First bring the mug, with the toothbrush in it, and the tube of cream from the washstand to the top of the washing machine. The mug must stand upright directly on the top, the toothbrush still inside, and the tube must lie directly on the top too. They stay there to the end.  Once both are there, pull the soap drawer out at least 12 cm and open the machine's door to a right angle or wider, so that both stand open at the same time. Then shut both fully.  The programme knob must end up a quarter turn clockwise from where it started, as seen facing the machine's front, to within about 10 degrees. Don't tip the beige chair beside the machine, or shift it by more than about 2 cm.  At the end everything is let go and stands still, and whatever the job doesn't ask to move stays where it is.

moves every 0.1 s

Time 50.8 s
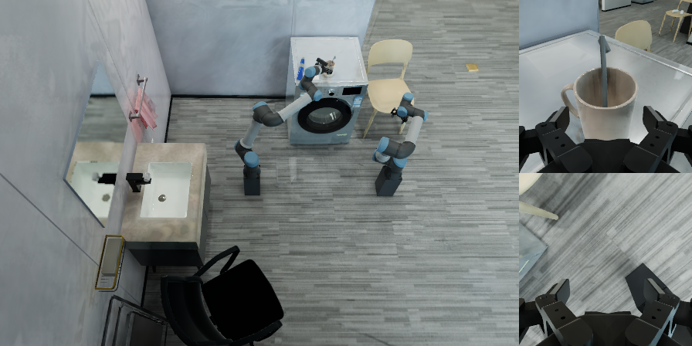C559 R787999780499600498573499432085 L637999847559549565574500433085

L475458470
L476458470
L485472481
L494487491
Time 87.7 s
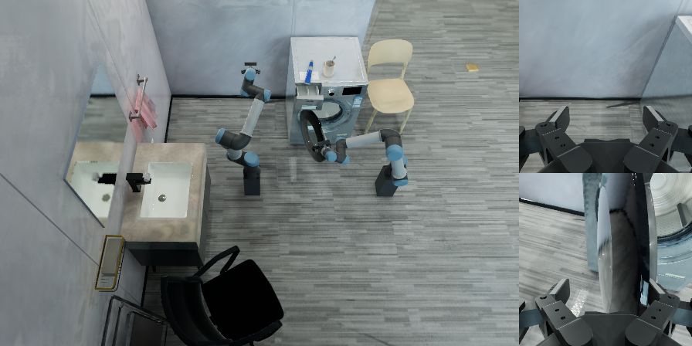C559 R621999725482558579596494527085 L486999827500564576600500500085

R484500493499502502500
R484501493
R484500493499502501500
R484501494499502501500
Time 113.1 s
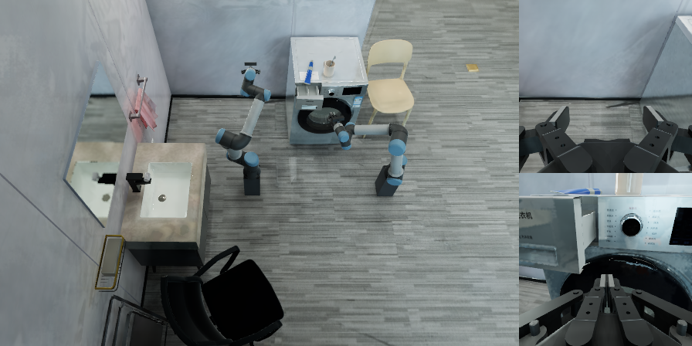C559 R640999769479522595598500522001 L486999827500564576600500500085

R437478516506500501499
R436480516506500501499
R439484514506500501499
R446488512505500501499
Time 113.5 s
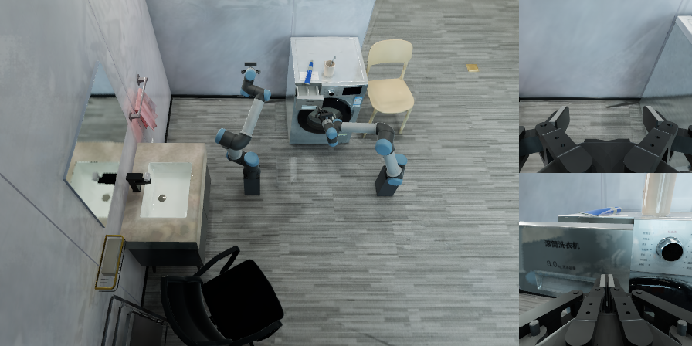C559 R618999775478515597598500522001 L486999827500564576600500500085

R454492509505500501499
R466496507503500500499
R478499503
R491501501
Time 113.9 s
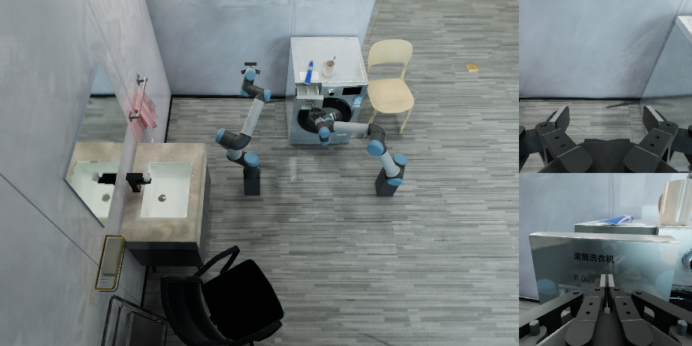C559 R607999778478511597598500522001 L486999827500564576600500500085

R497502500
R499502500
R499502500
R499502500
R500502500
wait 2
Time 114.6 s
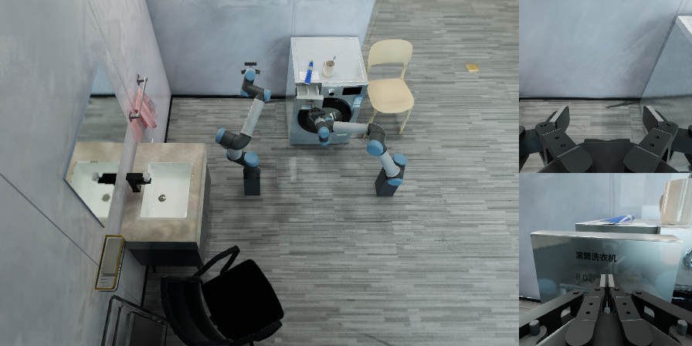C559 R606999778478511597598500522001 L486999827500564576600500500085

R500500506
R499500512
R499500517
R499500517
R500500517
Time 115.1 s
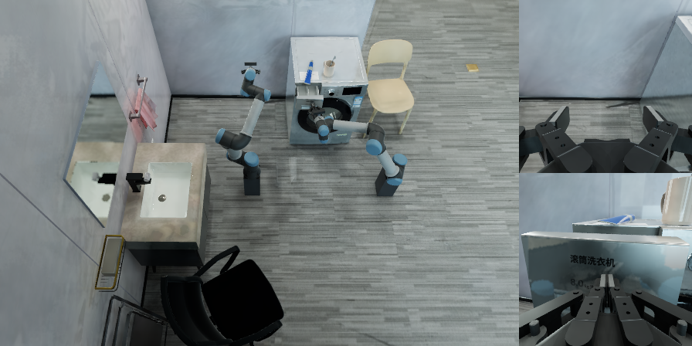C559 R606999783478511597598500522001 L486999827500564576600500500085

R500500518
R500500518
R499500519
R500499513
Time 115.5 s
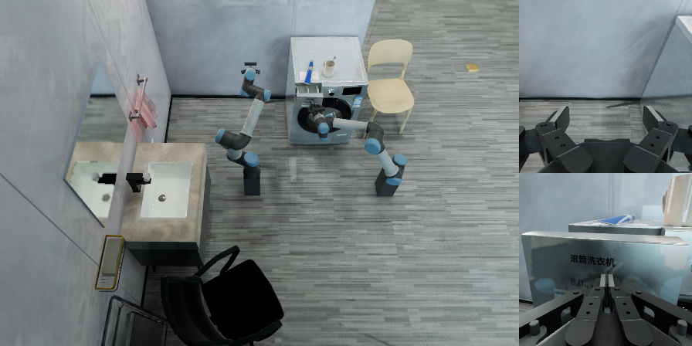C559 R606999789478511597598500522001 L486999827500564576600500500085

R500499513
R500499514
R500499519
R500500519
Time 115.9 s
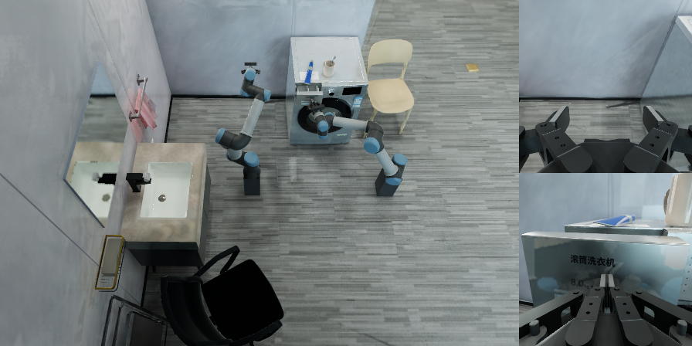C559 R606999794478511597598500522001 L486999827500564576600500500085

R500500519
R500500518
R500499519
R500499518
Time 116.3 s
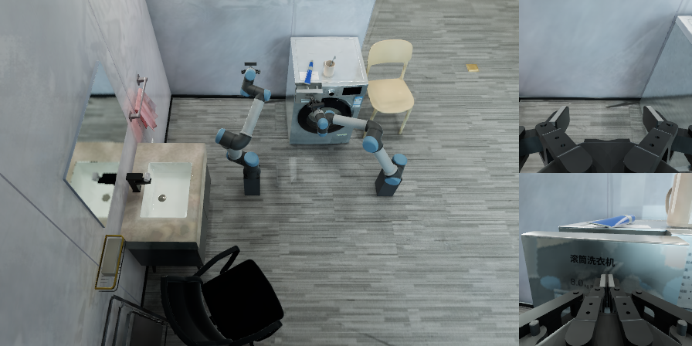C559 R606999800478511597598500522001 L486999827500564576600500500085

R500499514
R500500512
R500500512
R500500514
